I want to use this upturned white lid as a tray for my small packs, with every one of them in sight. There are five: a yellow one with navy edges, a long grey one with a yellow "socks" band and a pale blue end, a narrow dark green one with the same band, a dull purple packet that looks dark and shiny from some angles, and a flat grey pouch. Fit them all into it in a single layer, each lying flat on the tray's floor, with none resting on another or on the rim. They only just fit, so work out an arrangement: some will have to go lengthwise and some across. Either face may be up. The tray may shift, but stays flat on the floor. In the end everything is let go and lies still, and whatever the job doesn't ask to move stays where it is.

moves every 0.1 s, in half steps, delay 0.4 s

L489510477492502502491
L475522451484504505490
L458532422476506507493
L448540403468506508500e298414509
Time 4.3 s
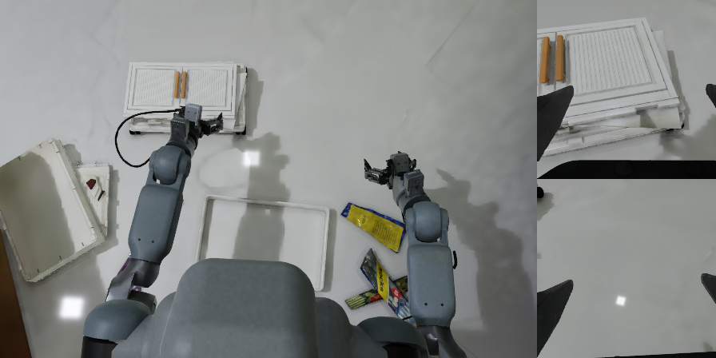C572 R578824375482559579598500522102e586772225 L450825411518557580598497480102e417780261

L444546393467510516500e293382526
L447550385465512516500e332374534
L445550385465512516500
L450544393467512516500
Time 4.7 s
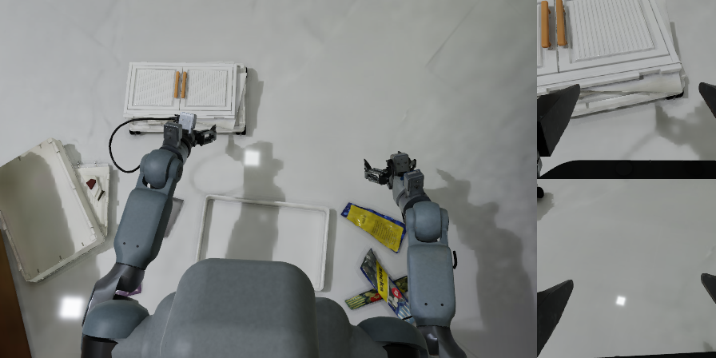C572 R578824375482559579598500522102e586772225 L443831397518570569598495479093e402773260

L450542397467510514500e430396538
L446544399467510514500e444400541
L444550401469510516500
L446556401469510516500
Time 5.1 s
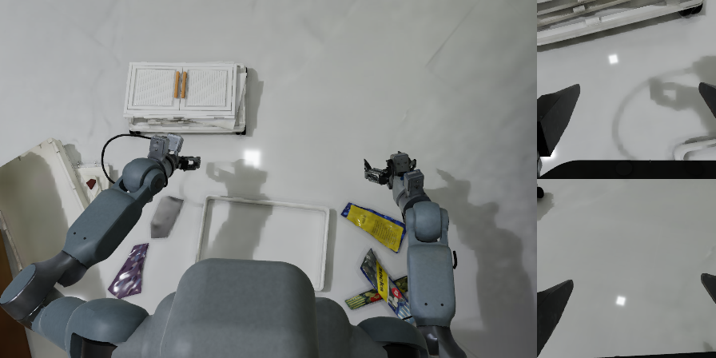C572 R578824375482559579598500522102e586772225 L432841374515587547596498473093e373751266

L453556417471508514500
L456552434477508513500
L468540458484506509500
L480532469488502507500
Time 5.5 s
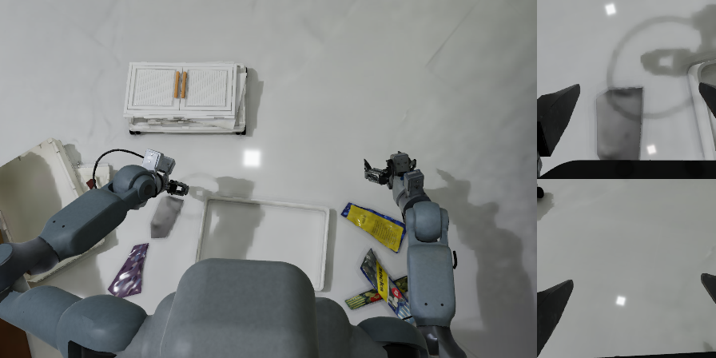C572 R578824375482559579598500522102e586772225 L423851352510596525595499467093e365736273

L489516489494500504500e507490524
L496504498e503490514
L496498504
hold
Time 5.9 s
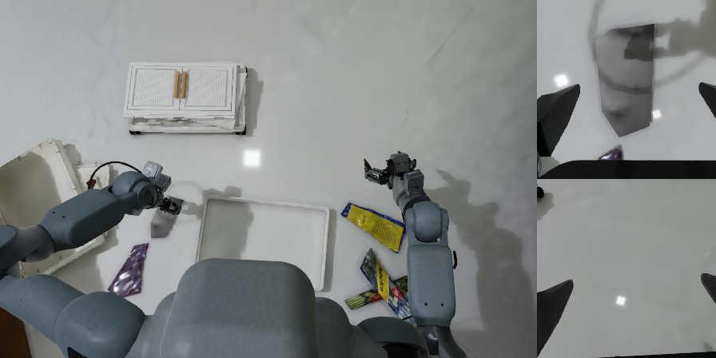C572 R578824375482559579598500522102e586772225 L416860342504599511593500464093e364729280

hold
L492520502
L488538501
L484556497
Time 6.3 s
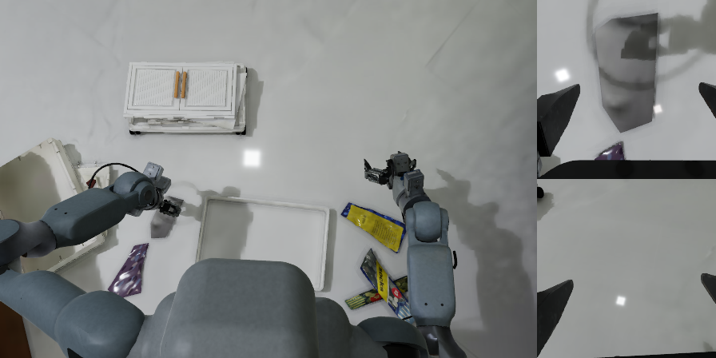C572 R578824375482559579598500522102e586772225 L416860341503599511593501464093e366729282

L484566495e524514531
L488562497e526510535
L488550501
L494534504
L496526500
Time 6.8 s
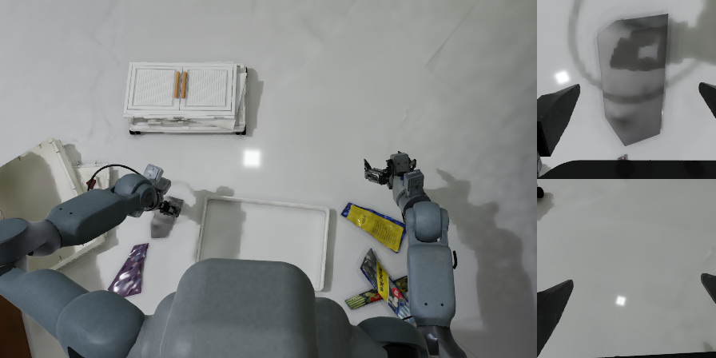C572 R578824375482559579598500522102e586772225 L415870342504599511593500464093e368732285

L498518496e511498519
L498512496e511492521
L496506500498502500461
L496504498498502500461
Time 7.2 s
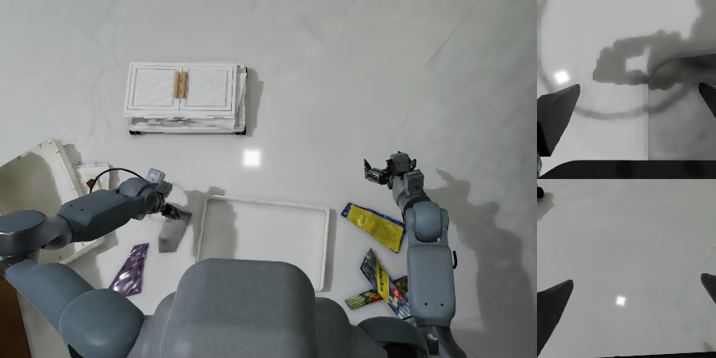C572 R578824375482559579598500522102e586772225 L414877343503599511593501464093e372734289

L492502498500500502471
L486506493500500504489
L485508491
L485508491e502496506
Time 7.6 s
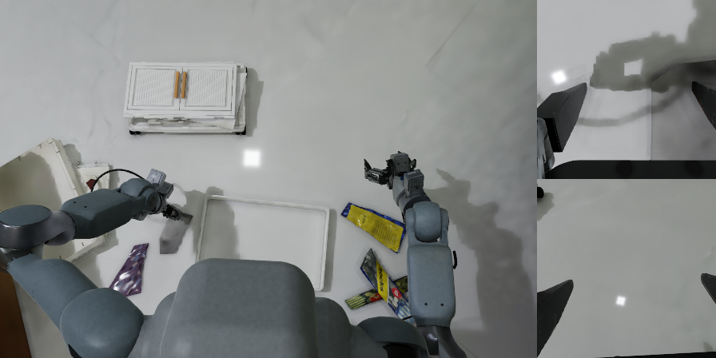C572 R578824375482559579598500522102e586772225 L415878343505599510593499464075e373733292

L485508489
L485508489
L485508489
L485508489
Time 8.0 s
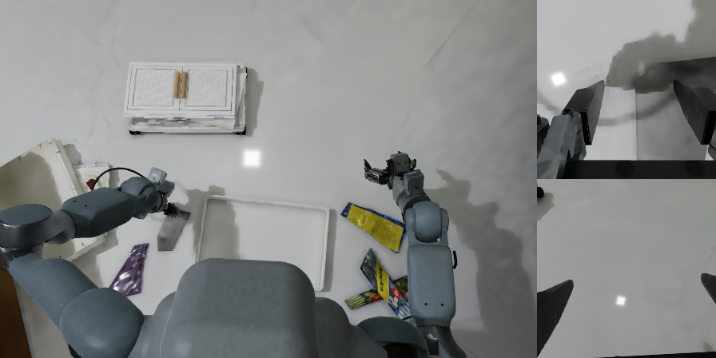C572 R578824375482559579598500522102e586772225 L416878344505599511593499464057e373733292

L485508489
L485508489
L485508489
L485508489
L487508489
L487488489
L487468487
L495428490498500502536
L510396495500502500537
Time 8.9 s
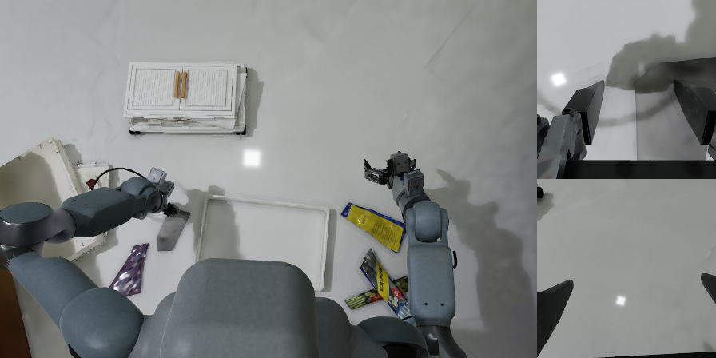C572 R578824375482559579598500522102e586772225 L416878344505599511593499464057e373731292

L526418472502504498527e467444482
L537456440502504498509e477462483
L532490428
L523502445
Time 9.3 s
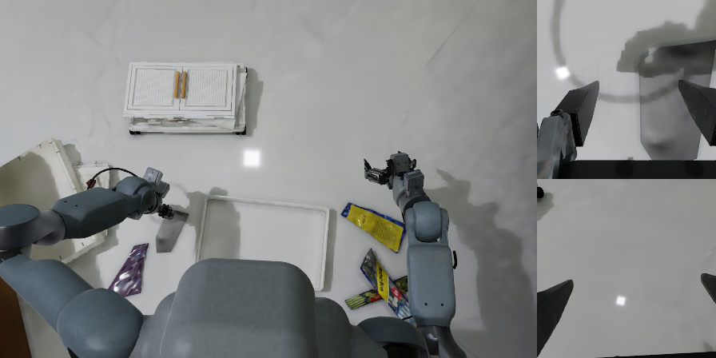C572 R578824375482559579598500522102e586772225 L412865341502600510593502464083e368726289

L512504473
L503504484
hold
hold
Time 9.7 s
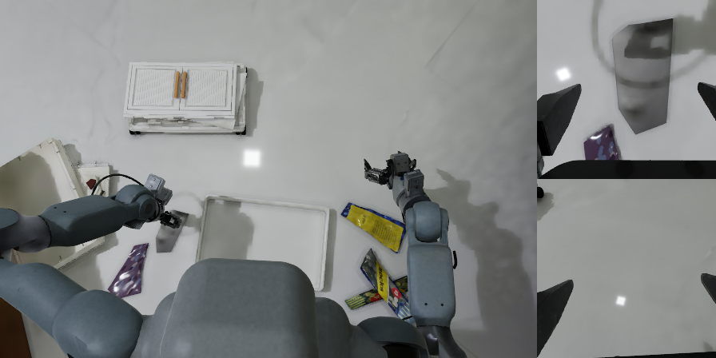C572 R578824375482559579598500522102e586772225 L418860332503599511593502462092e364720287

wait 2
L498520498
L496538500500498500500
L494556500498496500500
L494566502
L494560502
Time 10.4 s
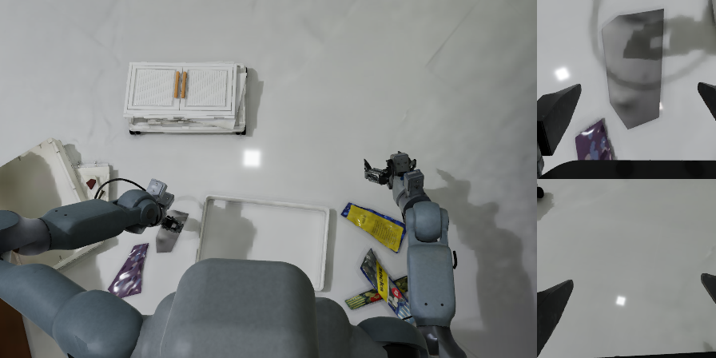C572 R578824375482559579598500522102e586772225 L419861330503599511593501462092e365722287

L494550500
L494536502e521514521
L498526500e517508519
L496514504
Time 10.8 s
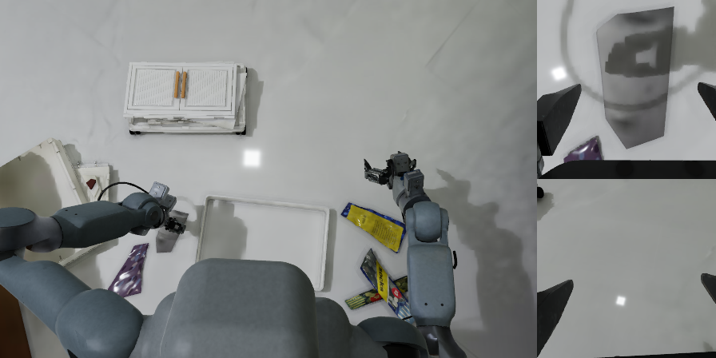C572 R578824375482559579598500522102e586772225 L419871331503599510593501464092e368726289

L498508506
L500504504500498500462
L502502500500500500462
L502502500500500500472
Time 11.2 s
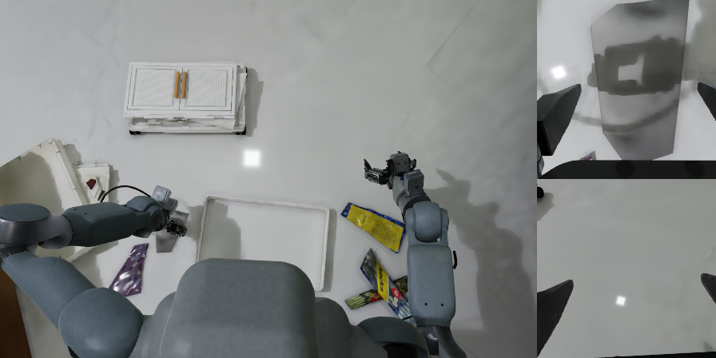C572 R578824375482559579598500522102e586772225 L418878330503599510593501464092e372730292

L502502500500500500487
L502502500500500500488
L502500500500500500488
L502478500
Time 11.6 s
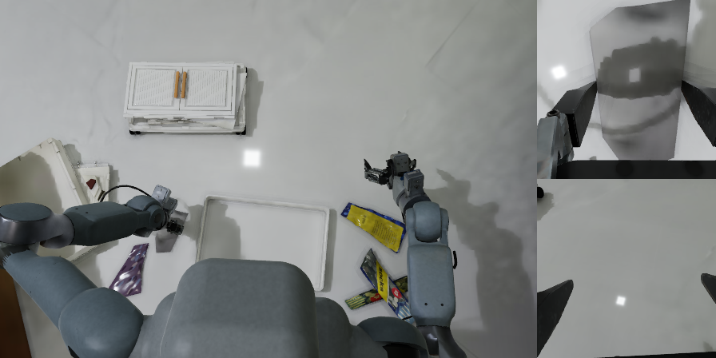C572 R578824375482559579598500522102e586772225 L418879331503599510594501465068e372730293

L504454500
L514414507
L525390513
L573410518504504496490
L611442522504506498490
L637480518500508498490
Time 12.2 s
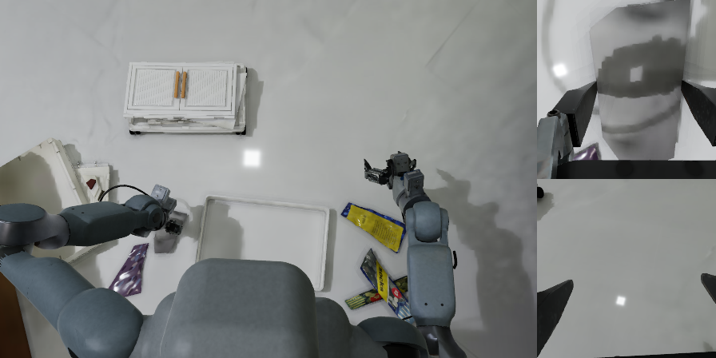C572 R578824375482559579598500522102e586772225 L418871330501600509594502465067e370726292

L638502524500508498490
L615512519502506498490e574532564
L595514515e567524554
L561508515
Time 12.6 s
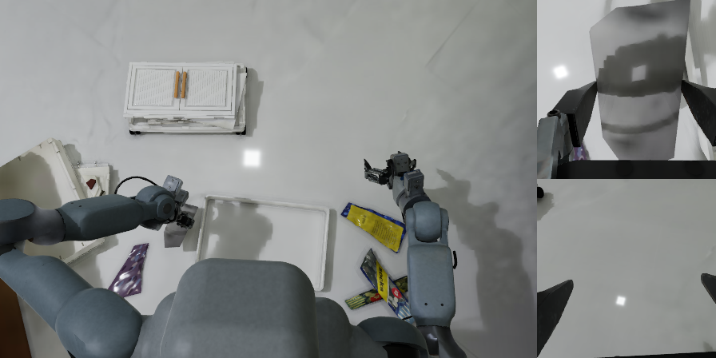C572 R578824375482559579598500522102e586772225 L436859333502600510593501463067e373724296

L545504515500504500490
L519502511
L506498506
L498498504
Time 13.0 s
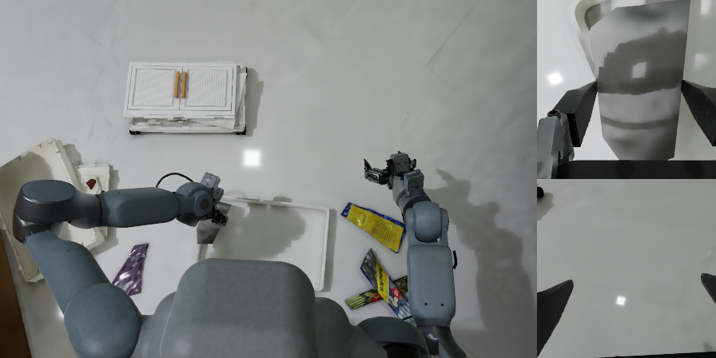C572 R578824375482559579598500522102e586772225 L456861335504599510592500460067e384730305

L498498504
L498498504
L500498504
L500498504
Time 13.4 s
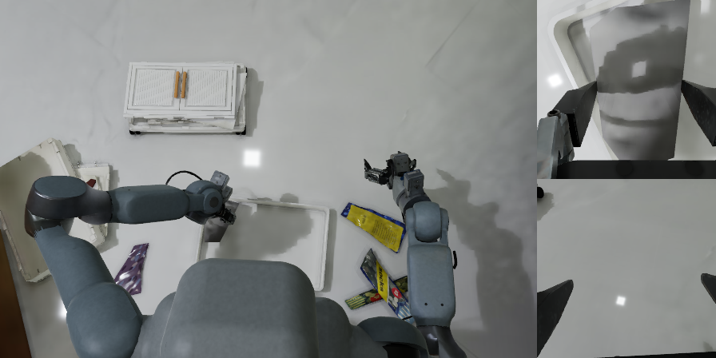C572 R578824375482559579598500522102e586772225 L460862336504599509591500459067e388731308

L500498504
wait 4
L500510502
L502520502502500500490
L500530498
L500536492e523508511
L498540494e525508515
L496536498
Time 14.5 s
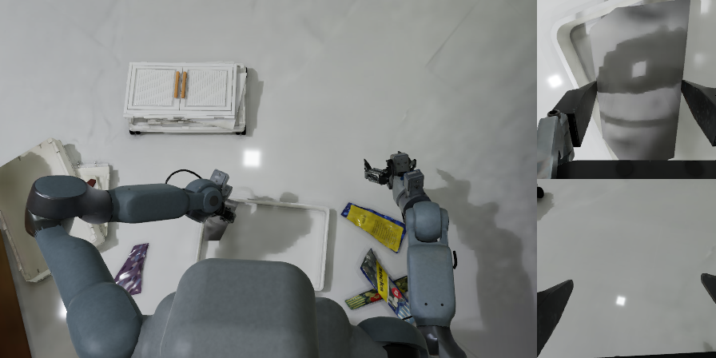C572 R578824375482559579598500522102e586772225 L460863338504599511591501459067e389732308

L494522500
L496520494
L500522494
L500522492
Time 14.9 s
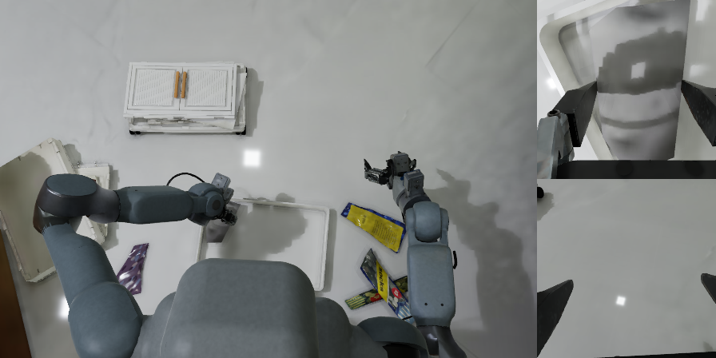C572 R578824375482559579598500522102e586772225 L460870338504599511591500459067e392734310

L500516492e515500509
L500514494e515498511
L498514498
L496514500
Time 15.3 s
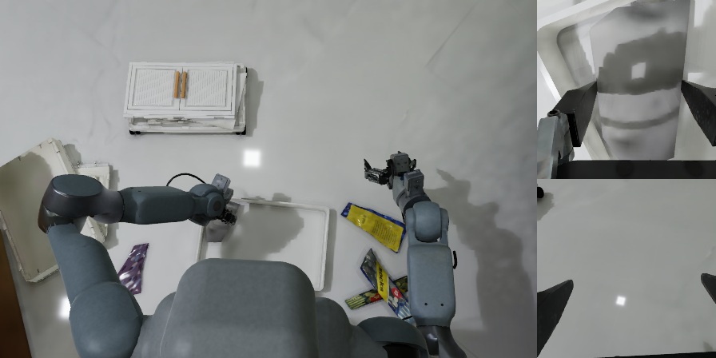C572 R578824375482559579598500522102e586772225 L460873338504599511591501459067e394735310

L498512498
L500512494
L500510494498500502514
L500506494498500502508
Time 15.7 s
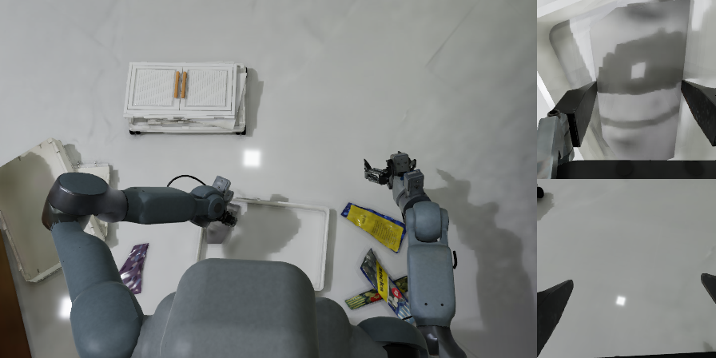C572 R578824375482559579598500522102e586772225 L460875338504599511591501459067e395735311

L500504494500500500505
L500504494
L500504492
L500504492
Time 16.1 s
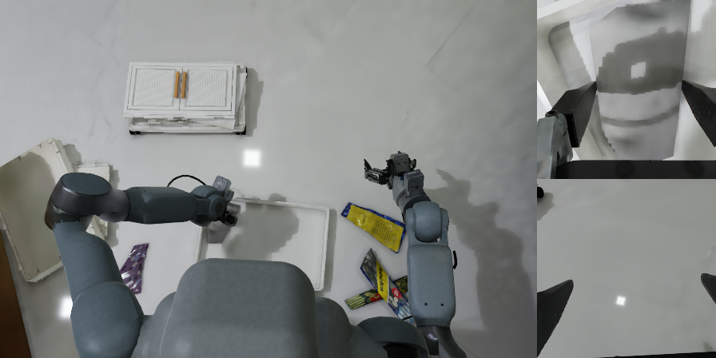C572 R578824375482559579598500522102e586772225 L460876338503599510591501459075e396736311

L500502496
hold
hold
hold
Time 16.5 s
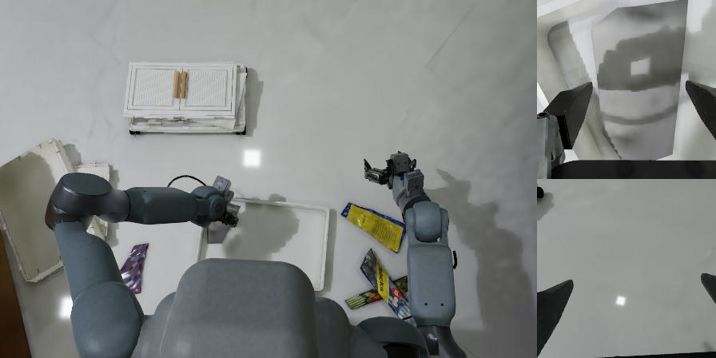C572 R578824375482559579598500522102e586772225 L460877337504599510591501459075e396736311

L498480498
L498460496
L492424498500498500523
L490398497500498500523
L455410477502496498516
L425434452502492498500
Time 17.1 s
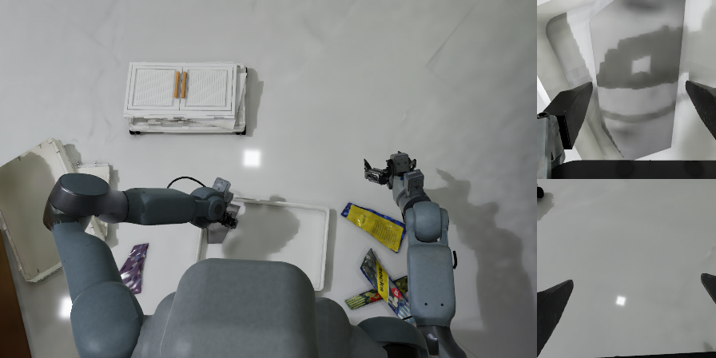C572 R578824375482559579598500522102e586772225 L459874336503599510591501459075e393733310

L394470428500490500500
L396488428500492498500
L389498422498490500500
L389500422498490500500
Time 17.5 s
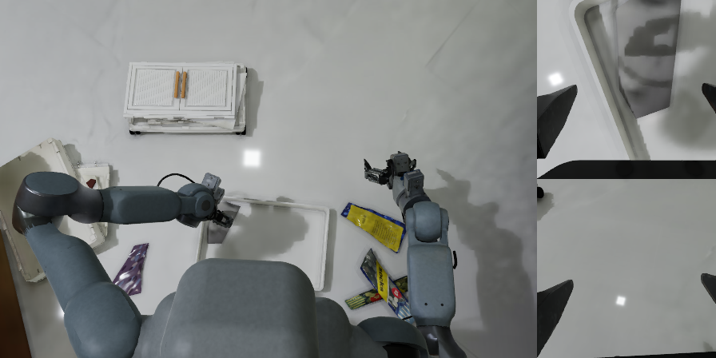C572 R578824375482559579598500522102e586772225 L448858331502599511593502464097e380724304

L391502420498490500500
L387504422498490500500e444466399
L387508422498490500500e454468400
L386510424498488500500
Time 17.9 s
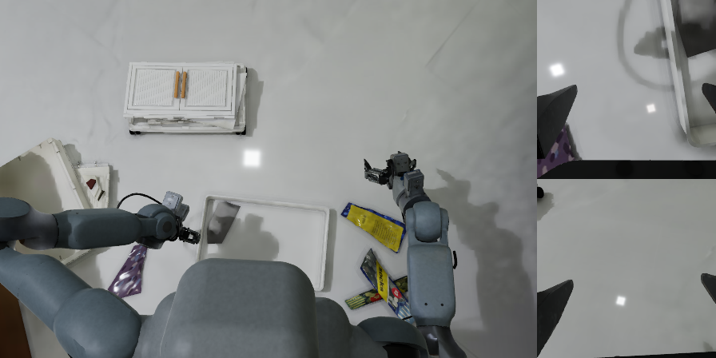C572 R578824375482559579598500522102e586772225 L426856317502599511595501470097e365716288

L400512438500490500500
L409516443498492502500
L436514460498494502500
L452510473
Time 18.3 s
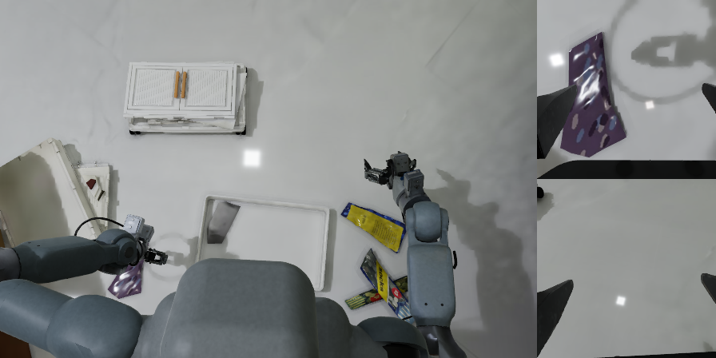C572 R578824375482559579598500522102e586772225 L403857302502599511597500476097e355709270

L477506487
L488502495
hold
hold
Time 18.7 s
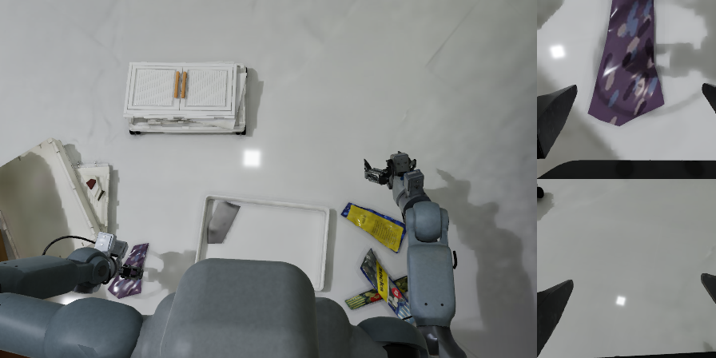C572 R578824375482559579598500522102e586772225 L391860294501599511598501480097e352705262

L498520504500498500500
L498542504
L496558500500498500500
L492566498
L492560498
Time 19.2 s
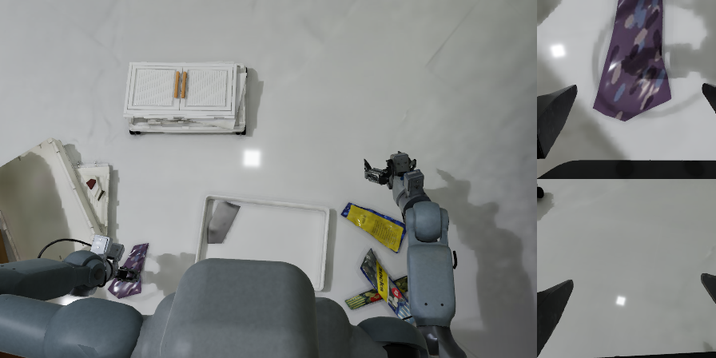C572 R578824375482559579598500522102e586772225 L389861293501599511598501481097e353706263

L494550500
L494534500
L496524502
L496516502
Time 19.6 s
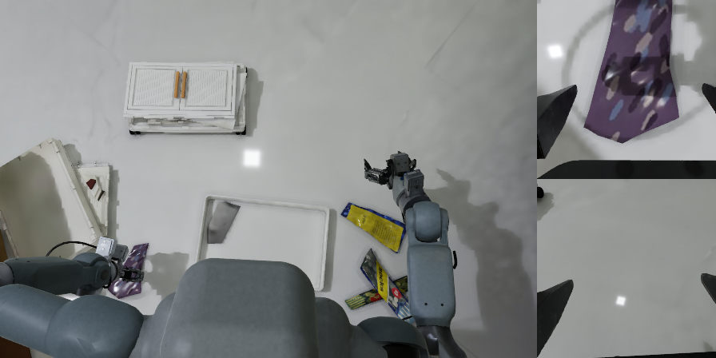C572 R578824375482559579598500522102e586772225 L389873293501599511598501482097e356713271

L498510502
L498504502500500500462
L500502502500500500462
L502502502500500500472
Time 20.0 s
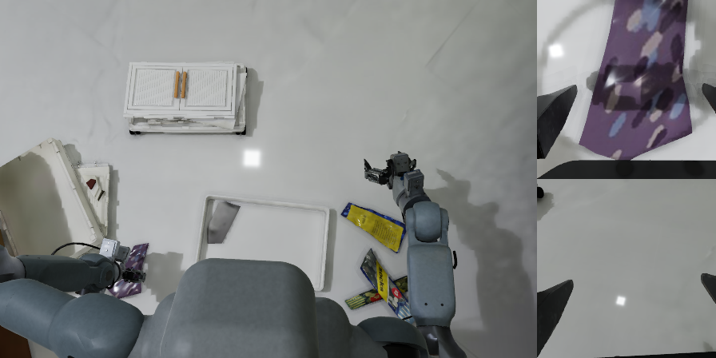C572 R578824375482559579598500522102e586772225 L388879293501599511598501482097e358718274

L502500502500500500487
L502500502500500500487
L500500502500500500487
L502476502
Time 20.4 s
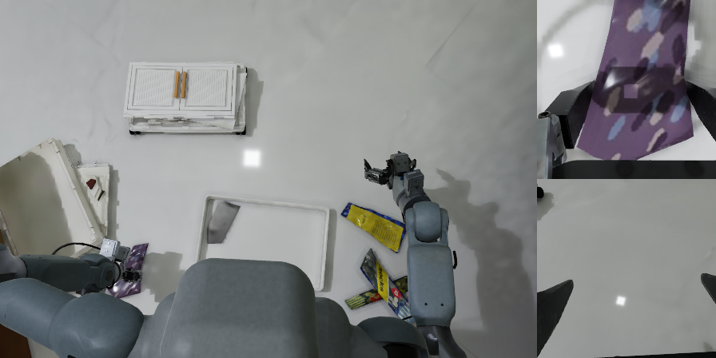C572 R578824375482559579598500522102e586772225 L388879293501599511598501482073e358718274

L504452502
L514414507
L525390511
L571408524
L612436534504498496490
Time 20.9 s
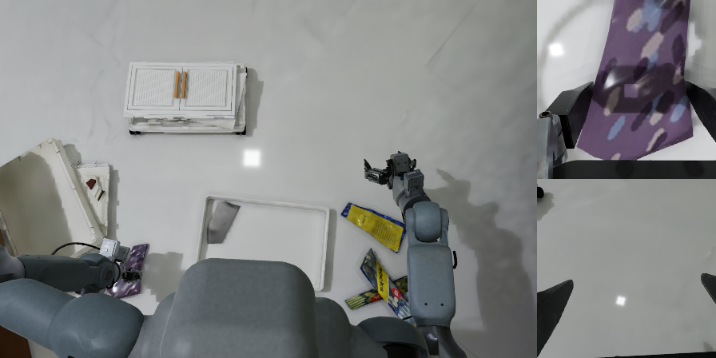C572 R578824375482559579598500522102e586772225 L388875293500599510598502482073e357715272

L642468536502500494490
L640488534
L640498534502500498490e538570566
L636500530e543576560
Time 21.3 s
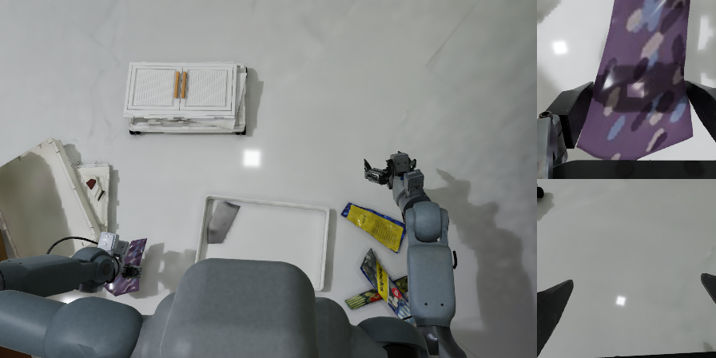C572 R578824375482559579598500522102e586772225 L398858296500599510599502483073e354709268

L640502528
L636502532
L632508533502498498490
L628512533
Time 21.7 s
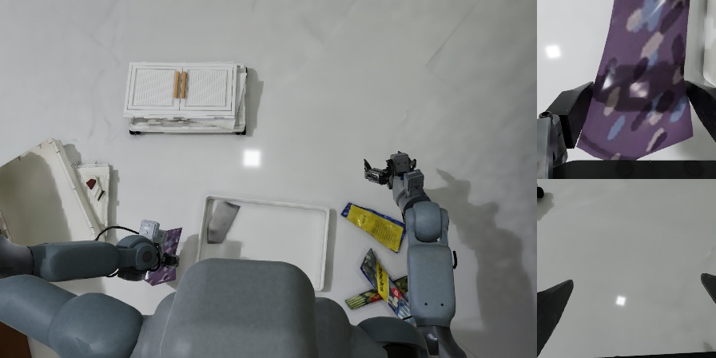C572 R578824375482559579598500522102e586772225 L426857302500599510599502484073e362719280

L612514528
L596514527e570562526
L563514520e549548511
L545510513
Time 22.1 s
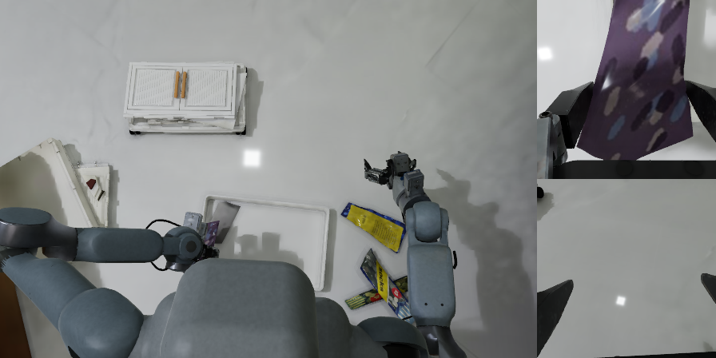C572 R578824375482559579598500522102e586772225 L450858307501599511599501485073e374732292

L516506507
L506502504
L496502500
hold
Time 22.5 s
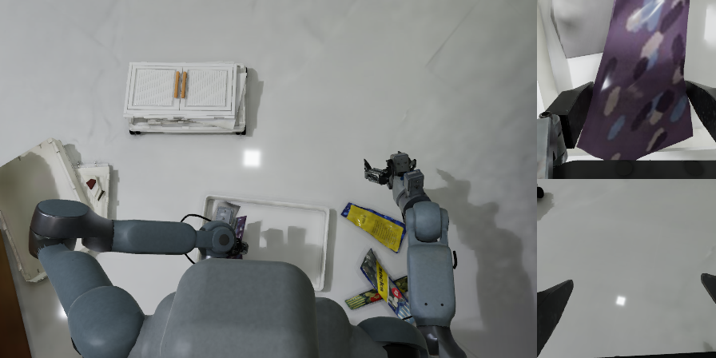C572 R578824375482559579598500522102e586772225 L469861312501599511599500485073e386742299

hold
L498510500500498502490
L500522498
L500530498
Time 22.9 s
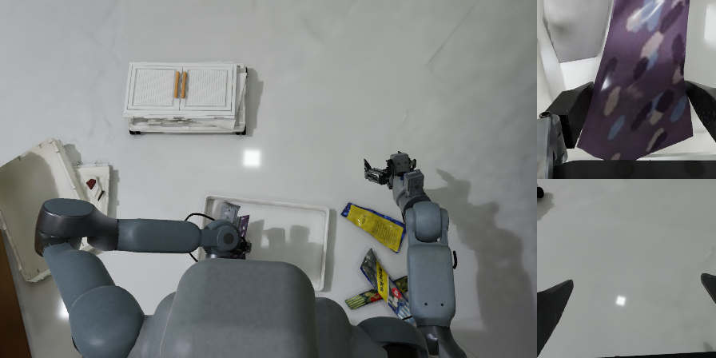C572 R578824375482559579598500522102e586772225 L470861312501599511599500485073e389744300

L498534498
L498536498
L498536498
L496524498
L496518498
